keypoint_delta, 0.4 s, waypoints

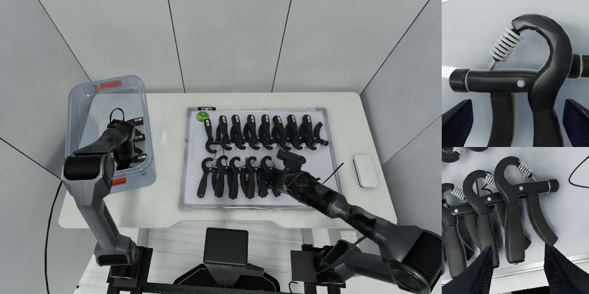R 163 811 315, -10 90 42, 95 22 -24, 43. L -367 925 423, -23 97 -11, -13 8 99, 76. Camera 961, -1 88 47, 100 1 0

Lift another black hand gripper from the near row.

R478582510509500501502495508 L502481503500501503501499495
